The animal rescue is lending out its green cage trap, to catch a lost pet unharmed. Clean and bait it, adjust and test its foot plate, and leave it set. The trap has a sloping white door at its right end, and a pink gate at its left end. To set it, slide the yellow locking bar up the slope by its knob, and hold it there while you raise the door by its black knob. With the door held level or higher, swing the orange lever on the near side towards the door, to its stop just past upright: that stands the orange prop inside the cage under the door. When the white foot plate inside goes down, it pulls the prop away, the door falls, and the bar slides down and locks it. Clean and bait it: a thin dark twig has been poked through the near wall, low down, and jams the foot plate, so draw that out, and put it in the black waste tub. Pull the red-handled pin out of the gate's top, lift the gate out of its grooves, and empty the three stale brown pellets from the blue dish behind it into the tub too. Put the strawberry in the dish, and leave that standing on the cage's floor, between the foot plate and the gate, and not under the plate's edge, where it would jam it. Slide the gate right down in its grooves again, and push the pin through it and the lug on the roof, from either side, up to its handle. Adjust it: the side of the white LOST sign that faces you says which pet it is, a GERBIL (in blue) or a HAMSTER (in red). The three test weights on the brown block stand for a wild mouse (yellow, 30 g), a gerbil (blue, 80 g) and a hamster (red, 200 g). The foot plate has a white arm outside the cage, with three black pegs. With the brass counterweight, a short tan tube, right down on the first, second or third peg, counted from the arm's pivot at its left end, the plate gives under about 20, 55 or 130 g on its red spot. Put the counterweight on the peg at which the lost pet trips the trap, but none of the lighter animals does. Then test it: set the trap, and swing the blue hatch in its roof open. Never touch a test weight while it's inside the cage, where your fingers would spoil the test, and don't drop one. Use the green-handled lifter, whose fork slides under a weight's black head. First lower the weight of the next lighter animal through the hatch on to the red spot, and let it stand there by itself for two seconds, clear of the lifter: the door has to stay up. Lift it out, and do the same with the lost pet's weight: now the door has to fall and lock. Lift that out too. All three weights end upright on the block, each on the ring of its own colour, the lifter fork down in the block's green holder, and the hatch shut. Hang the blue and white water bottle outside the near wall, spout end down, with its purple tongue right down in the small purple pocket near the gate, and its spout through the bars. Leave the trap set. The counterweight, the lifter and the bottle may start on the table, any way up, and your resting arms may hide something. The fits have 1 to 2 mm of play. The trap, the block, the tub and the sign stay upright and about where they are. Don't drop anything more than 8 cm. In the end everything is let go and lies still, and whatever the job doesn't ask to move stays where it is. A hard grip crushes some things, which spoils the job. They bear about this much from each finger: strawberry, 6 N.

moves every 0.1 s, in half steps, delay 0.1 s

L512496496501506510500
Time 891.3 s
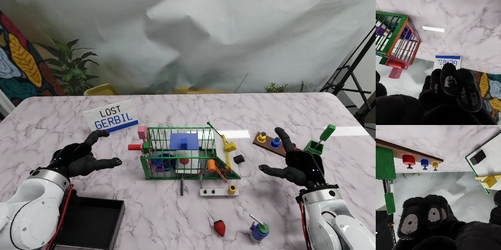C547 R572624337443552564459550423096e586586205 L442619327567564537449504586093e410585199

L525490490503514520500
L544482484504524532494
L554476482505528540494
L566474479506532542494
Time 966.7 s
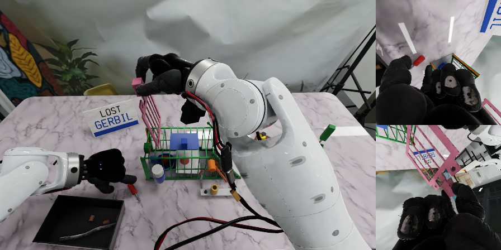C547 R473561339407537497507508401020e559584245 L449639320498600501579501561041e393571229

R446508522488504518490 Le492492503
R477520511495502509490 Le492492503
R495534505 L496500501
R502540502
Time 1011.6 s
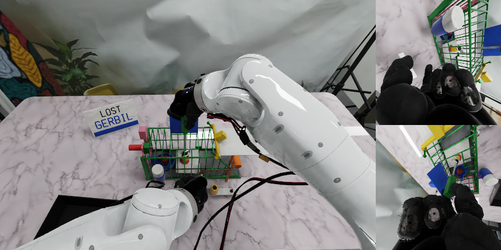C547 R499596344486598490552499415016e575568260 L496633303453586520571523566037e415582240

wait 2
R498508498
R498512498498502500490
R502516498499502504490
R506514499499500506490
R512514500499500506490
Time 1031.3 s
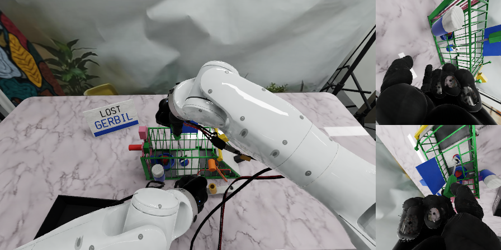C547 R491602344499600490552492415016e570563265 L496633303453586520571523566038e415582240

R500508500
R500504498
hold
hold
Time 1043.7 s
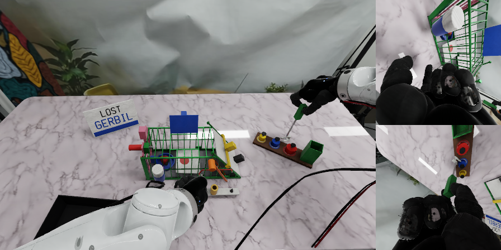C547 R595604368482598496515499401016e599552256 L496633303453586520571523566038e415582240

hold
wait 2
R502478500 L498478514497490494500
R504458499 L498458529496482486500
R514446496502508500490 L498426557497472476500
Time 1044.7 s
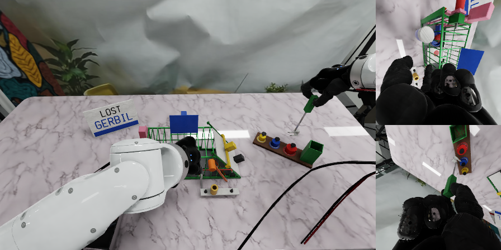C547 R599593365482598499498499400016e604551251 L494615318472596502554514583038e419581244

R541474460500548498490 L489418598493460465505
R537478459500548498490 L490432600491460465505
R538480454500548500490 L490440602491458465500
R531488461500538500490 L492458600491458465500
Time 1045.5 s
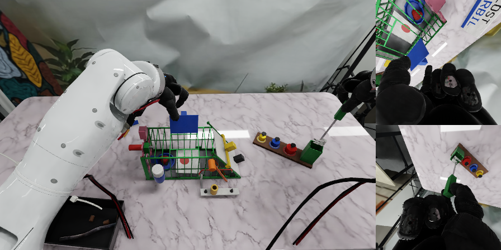C547 R612588352485598508448499415016e610553239 L490596355525596488505511599044e435576258

R504508497 L523560521496486486505
R504498499 L527560488495494495500
R504496501 L522548471
R504496501 L516506455500502500500
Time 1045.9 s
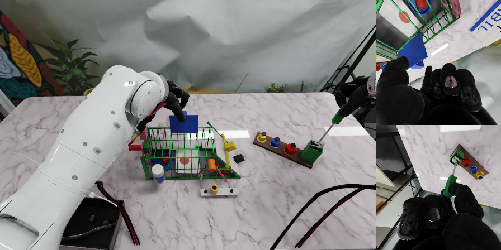C547 R612590352485598508447499415016e610554238 L493605359534593488496514599047e439577257

R504496501 L508476442504502499500
R504496499 L503472435510500501500
L502484429512500500500
L503506423510502501500
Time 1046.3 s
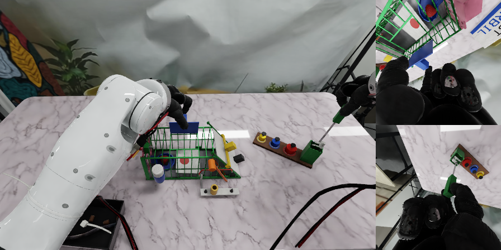C547 R612590352485598509447499415016e610554238 L495601349535594493496509599047e437582250

L501518423510502501500
L501530433510500501500
L500538441508500501500
L500538456
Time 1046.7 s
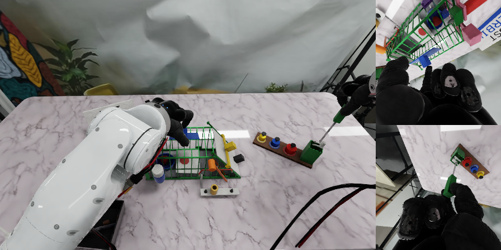C547 R612590352485598509447499415016e611554238 L496604336535594501496501600047e432588238

L499536466
L500520482
L499510492
L500476498
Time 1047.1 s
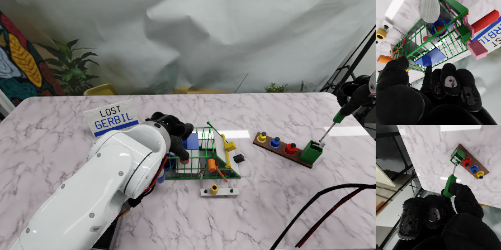C547 R612590352485598509447499415016e611554238 L496609330534594501497500600048e430590233

L500450500
L501456504
L501480504
hold
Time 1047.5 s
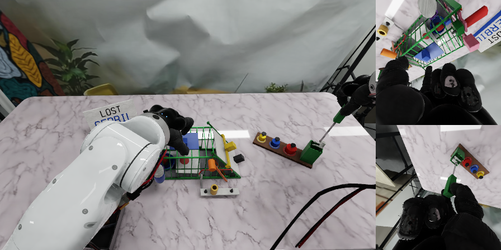C547 R612590352485598509447499415016e611554238 L496603330534594501496500600048e430589234

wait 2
R500506500
R498512500
R498512500
R498514500
R498516500
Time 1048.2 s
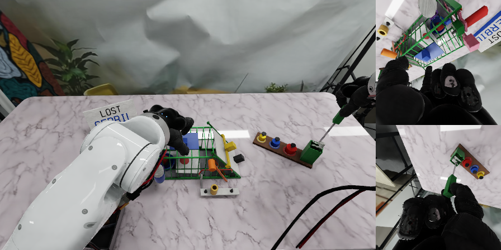C547 R612591352485598509447500415016e610554238 L496603330534594501497500600048e430589234

R498514500
R498516500
R498518500
R498516500
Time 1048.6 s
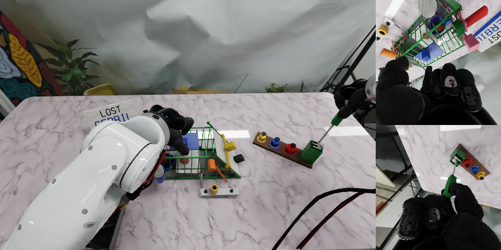C547 R612593352485598509447500415016e610555238 L496603330534594501497500600048e430589234

R498508500
hold
hold
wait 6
R500528500
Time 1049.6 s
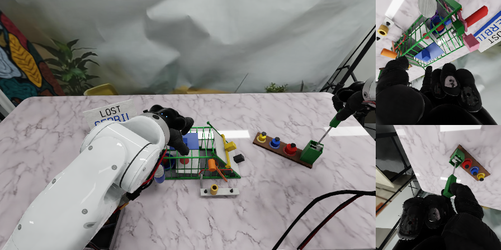C547 R612595352485598509447499415016e610555238 L496603330534594501497500600048e430589234

R500556500500502500490
R497576494
R497574494
R499554496
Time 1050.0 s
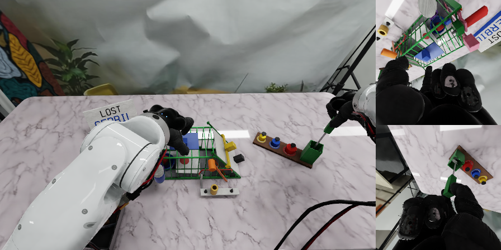C547 R612604352485598510446500416016e608558238 L496603330534594501497500600048e430589234

R499536496
R500516498498500502524
R500506498498500502524
R500502500500500500516
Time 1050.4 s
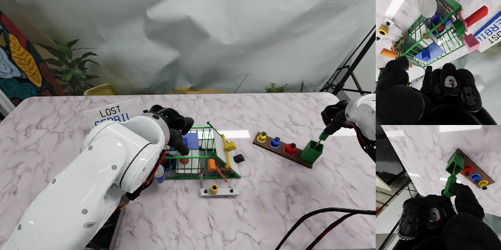C547 R612610352484598509446499416024e607560237 L496603330534594501497500600048e430589234

hold
hold
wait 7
R504474497 L524502515
R507450495 L548506528501500504500
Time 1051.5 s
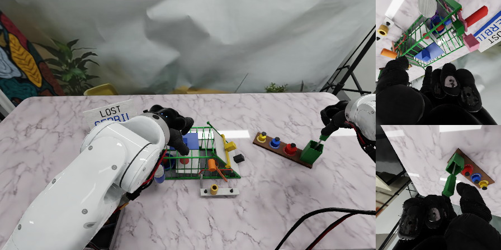C547 R612610352484598508447499416033e607560237 L496603331534594501496500600048e431589235

R488448500503494508500 L583512545501502506495
R460464505506488513500 L604514554499502506495
R424506502509480519500 L618524550499500506494
R401536500509476523500 L623532544501500508500
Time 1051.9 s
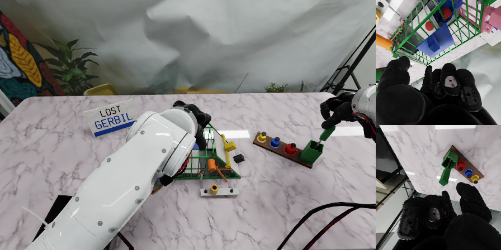C547 R606603352477597510452498412033e609559236 L511607339530596501496501600044e443586244

R391564489505476524500 L615546527499502508495
R393572486505478522500 L605552516499502506500
R397578482505478522500 L578544509
R396582480505478522500 L557532504501502504500
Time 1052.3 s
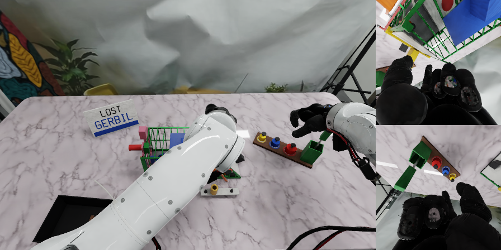C547 R585613351461591511468498405033e606565233 L531616345525597500496501600038e459580251

R400584477503480520500 L529514502
R398584480503480520500 L514504498
R403576483503482520500 L504498501
R411570484502482518500 Le493494511
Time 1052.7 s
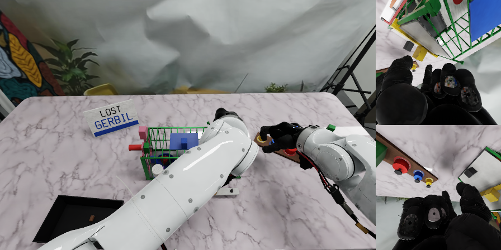C547 R565628348447584508483498402033e600572232 L536619345524597500497501600038e464578252

R434550489504486514500 Le491494511
R454536492501490510500 L497500505
R479518497501496504500 L496502501
R494506499
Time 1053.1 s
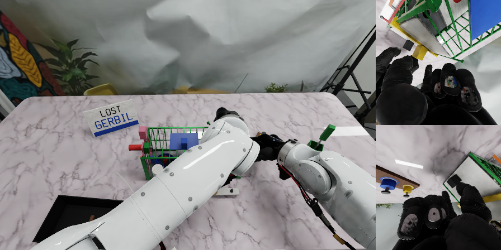C547 R552638346439579504492499400033e594576233 L536619345524597501497500600038e464577253

hold
hold
hold
hold
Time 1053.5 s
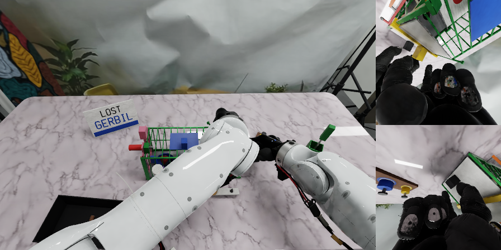C547 R552638346439579504492499400033e594576233 L536619345524597501497500600038e463577253

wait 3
L504514499
L508530499
L510540497
L511540494
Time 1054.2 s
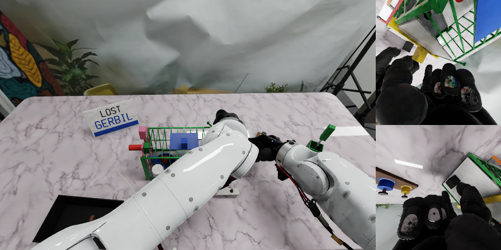C547 R552638346439579504492499400033e594576233 L537622346524597501497499600038e464577253

L509526495498500500470
L505512495498500500470
L504502497500500500492
L502502498500500500494
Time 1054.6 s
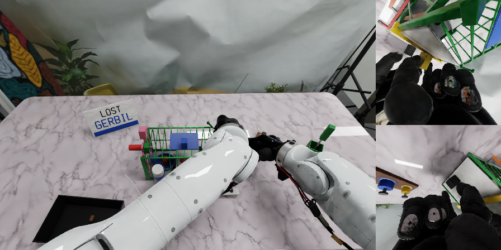C547 R552638346439579504492499400033e594576233 L538626345524597501496500600016e465577253

L502502500500500500494
L502500500500500500494
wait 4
L488482498
L471462498
R492512501 L464448499
R484526502 L461446497
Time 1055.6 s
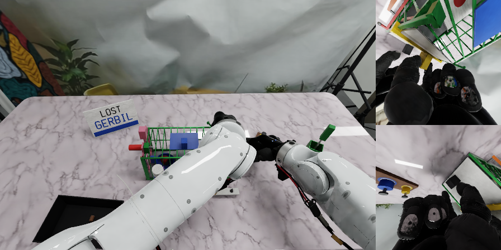C547 R552638346439579505492499400033e593577233 L534622345523597501496500600016e462578253

R474534502 L464450499
R472532502 L467456498
R482518500498500502472 L482474499
R490506501498500502472 L494490499
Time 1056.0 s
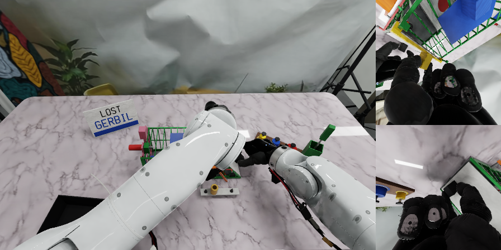C547 R549644346439579504492499400026e590578235 L527613345523597501496500600016e456579253

R496500501500500500490
R496500501500500500494
R496500501500500500494
R496500501500500502494
R496500501
hold
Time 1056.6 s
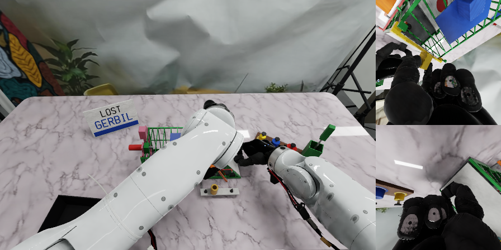C547 R548644346439579504491499400017e590578235 L527612345524597501496500600016e455580253

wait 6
R510484501500500488490
R522468501500500474490
R535442501502498459490
R541426502503498451490
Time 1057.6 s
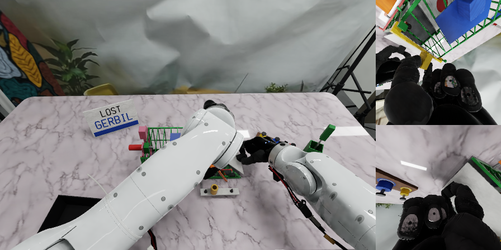C547 R552640346449586504491499400017e593576235 L527612345524597501496500600016e455580253

R533412504505498447490
R525406503504498445490
R510406503503498449490
R501410504503498451490
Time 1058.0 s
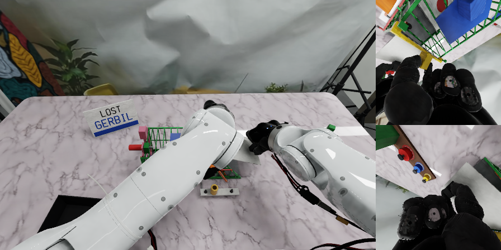C547 R558624346485599505492504400017e598571237 L527612345524597501496500600016e455580253

R492430503503498463490
R488448504503498475490
R490472503502498488490 L502504502
R492488503 L506508501
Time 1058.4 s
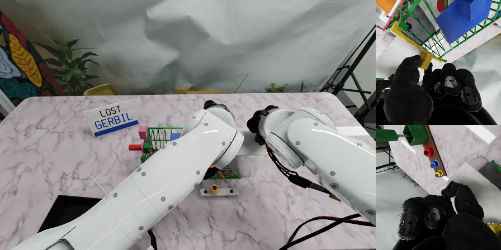C547 R558613346509599506493506400017e598567242 L527612345524597501496500600016e455580253

R494496503 L506506501500500500523
R494496503 L502504500500500500523
R494496503 L500502500500500500515
R494496503
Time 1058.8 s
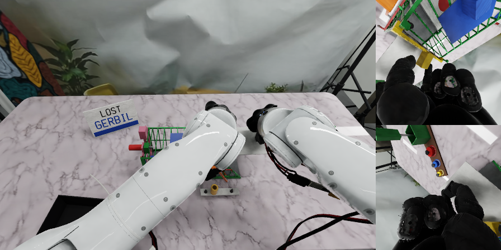C547 R558612347510599506494507400017e598567243 L528613345524597501497500600032e456580253

R496498501
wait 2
L492476501
L486450500500502502500
L483444494512516502500
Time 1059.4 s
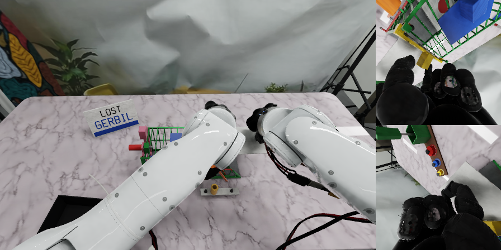C547 R558612347510599506494507400017e598567243 L527611344523597500497501600033e454580253

L480454489521526503500
L472480476525536507500
L472486472531542508500
L469498468531544508500
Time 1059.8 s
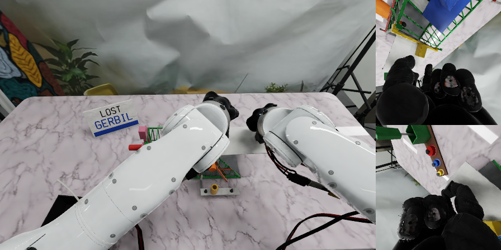C547 R558612347510599506494507400016e598567243 L525602341522597510518485597033e444582251

L467504468532544510500
L467512468532542510500
L467518468534542511500
L471526468534544511500
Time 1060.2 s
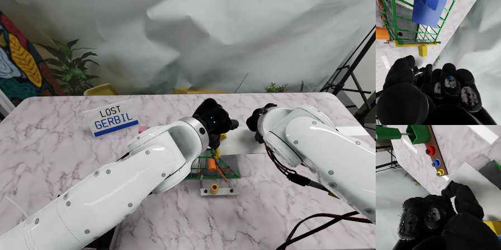C547 R558612347510599506494507400016e598567243 L521601335524594526548465580033e426582247

L471530468532544512500
L473532467532542510500
L474534469532542510500
L478538469532542512500
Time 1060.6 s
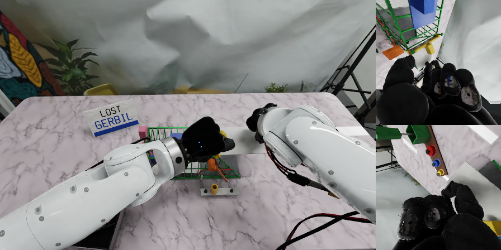C547 R558612347510599506494507400016e598567243 L518605328530587540572452550033e414578245

L480538470534540511500
L488534469531538508500
L492532469529536508500
L498530486519524505500
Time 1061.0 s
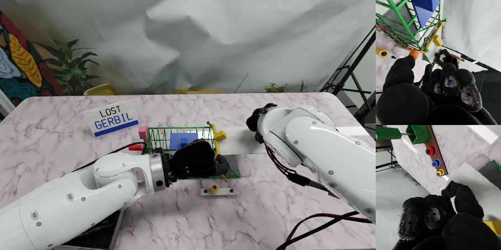C547 R558612347510599506494507400016e598567243 L517611320539578549585449514033e409575246

L505530503511514505500
L514530516504506501500
L521530521
L514518514500500500481
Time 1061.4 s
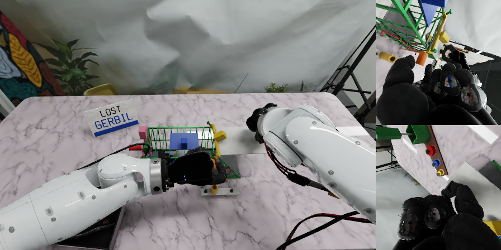C547 R558612347510599506494507400016e598567243 L518618321542575551587450503033e411575248

L507504505502500500481
L502498502502500500492
hold
hold
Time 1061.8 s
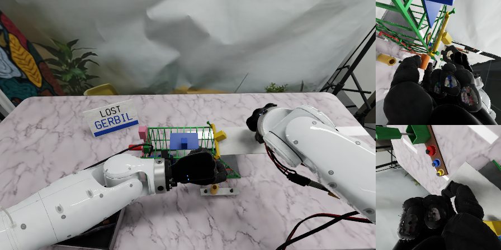C547 R558612347510599506494507400016e598567243 L519619322542575551587450503017e413575249

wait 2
L514494502500500512500
L529488502500500526500
L545484502499500538500
L553484503500500544500
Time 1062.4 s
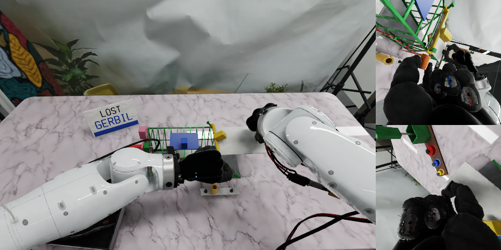C547 R558612347510599507494507400016e598567243 L523618322533580550592461503017e415574252

L555486503500500546500
L557490502500500544500
L547494504501502536500
L537496503502502526500
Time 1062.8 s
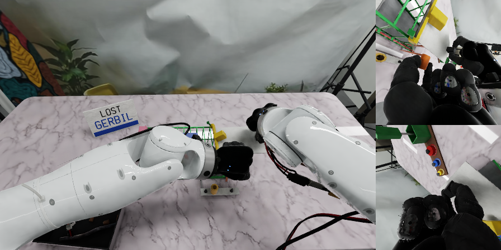C547 R558612347510599507494507400016e598567243 L533615322507587550599490504017e425570261

L520498501502500512500
L508498501
hold
hold
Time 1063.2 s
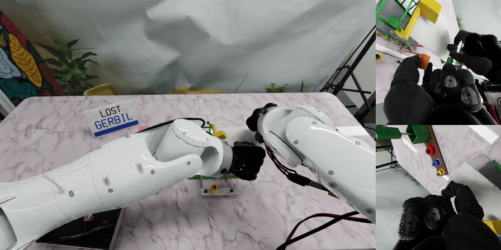C547 R558611347510599507494507400016e598567243 L536615323499587550600499503017e430569264

R500512498499500508490
R502522498498500514490
R501520496497500510523 L502500500500502500524
R501510496498500502523 L502500498500502500524
R499506496498500500515 L500500500500500500512
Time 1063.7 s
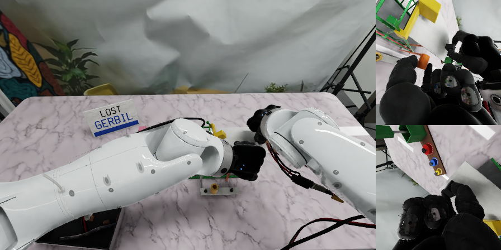C547 R558613347504600507494507400024e598567242 L537615323500586550600499503031e430569264

R506506497
R506506497
R506506497
R506506497
R503476495 L501482490
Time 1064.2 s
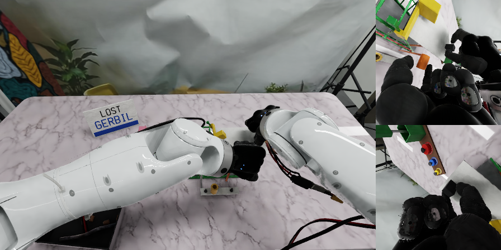C547 R557614347504600507494507400033e599567242 L537615323499586550600499503037e430569264

R501448494 L499466480
R531432494503504506507 L501460478
R561438488504508512507 L499464480
R608452475503508508511 L479462481498494500500
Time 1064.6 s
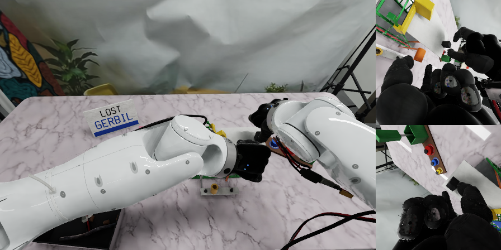C547 R560605345500600505492506400037e602564240 L537610319499587550600499503037e428569264

R627462466502506502509 L459458483496490503500
R638470465501502494512 L431450479496488503506
R631472466501496490509 L412440474496486501506
R605478473498496488510 L395442474498488500506e405478471
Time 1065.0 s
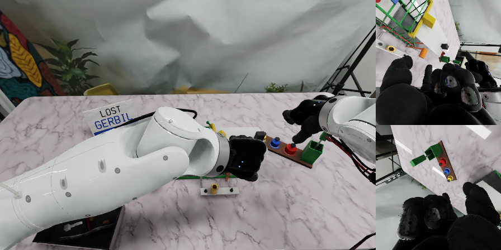C547 R582598339498600507491507401050e614554229 L528600315495588547600500510040e421569261

R580484481498496488506 L387448473500490500500e395462468
R539492491499498494500 L374456481502494502505
R518496496 L373462483
R502498500 L369474486502498502506
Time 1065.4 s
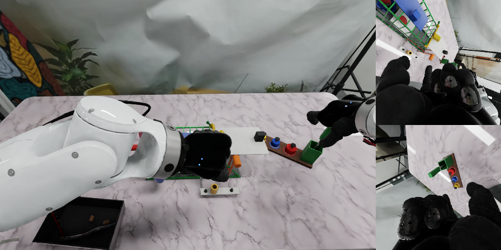C547 R595596336504600506494506400057e620546223 L507590309494589546599499514046e402562253

L367480486e393420426
L362490493502502502506e402410417
L359496499505506503500
L366512510505506505505
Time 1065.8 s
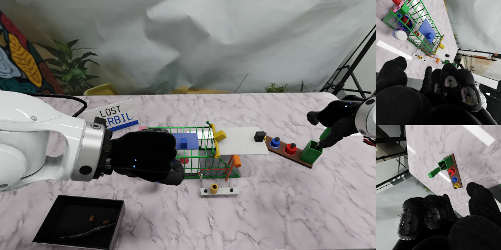C547 R595596336504600506494506400057e620546223 L484586305498588547599497510052e383549239

L379522517503508506500
L410528521501506504500
L436526519501504504500
L471516508
